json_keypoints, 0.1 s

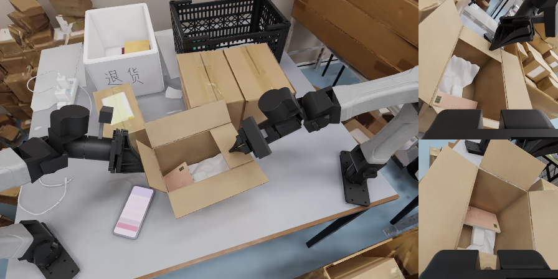R 104 -76 184, 8 80 -59, 86 25 44, 0. L 92 167 202, -13 -92 -36, -79 -12 60, 0. Camera -248 83 766, 56 -14 -81, -25 -97 0
{"right": {"points": [94.8, -172.1, 255.4, 95.3, -78.3, 179.9, 112.5, -73.3, 188.8]}, "left": {"points": [107.2, 278.1, 245.0, 84.1, 165.9, 207.7, 100.0, 168.4, 195.8]}}

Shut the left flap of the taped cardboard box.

{"right": {"points": [93.4, -172.1, 249.1, 92.6, -80.6, 170.9, 110.0, -75.4, 179.3]}, "left": {"points": [115.0, 249.5, 257.1, 95.6, 136.3, 221.0, 111.7, 139.0, 209.4]}}
